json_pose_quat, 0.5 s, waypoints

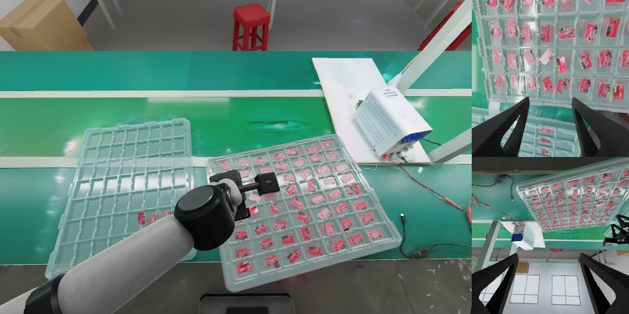R 280 -248 354, 58 -2 -81, 1 100 -2, 89. L 478 59 131, 16 -22 -96, -97 -22 -12, 60. Camera 333 64 615, 49 -1 -87, 0 -100 1
{"right": {"position": [0.280, -0.248, 0.354], "rotation": [0.305, 0.000, 0.952, -0.013], "gripper": 0.089}, "left": {"position": [0.478, 0.059, 0.131], "rotation": [0.034, 0.771, -0.622, 0.134], "gripper": 0.060}}

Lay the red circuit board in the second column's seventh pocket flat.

{"left": {"position": [0.465, 0.065, 0.137], "rotation": [0.041, 0.771, -0.622, 0.131]}}
